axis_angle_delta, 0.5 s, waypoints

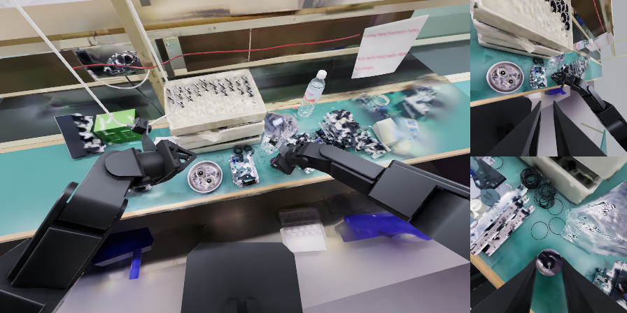R 553 -134 25, 31 39 -86, 80 -60 1, 38. L 436 139 267, 54 -55 -64, 9 -72 69, 18. Base. Camera 219 24 647, 50 1 -87, 0 -100 -1

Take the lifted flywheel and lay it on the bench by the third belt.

right position: -0.4 0.1 -0.5; rotation: -0.32 0.90 0.28 0.6; gripper: 2.8
left position: 0.0 0.0 0.0; gripper: 1.9
base: 0.0 0.0 0.0
